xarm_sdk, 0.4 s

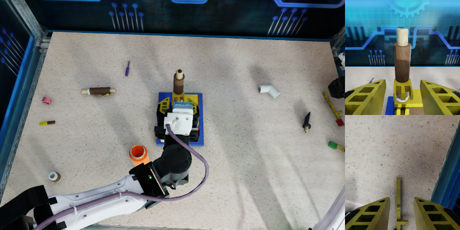R 506 -502 63, 31 8 -95, 32 -95 3, 28. L 338 27 252, 100 -1 0, -1 -100 0, 42. Camera 34 34 826, 43 1 -90, 4 -100 1
right.set_servo_cartesian([506.0, -501.7, 63.1, 178.5, -18.9, 18.9])
right.set_gripper_position(258)
left.set_servo_cartesian([337.9, 27.5, 251.8, 103.7, -89.9, 75.9])
left.set_gripper_position(387)

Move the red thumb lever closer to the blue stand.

right.set_servo_cartesian([497.2, -499.6, 52.9, 180.3, -16.8, 18.4])
right.set_gripper_position(260)
left.set_servo_cartesian([337.9, 27.5, 252.0, 87.2, -89.8, 92.4])
left.set_gripper_position(391)
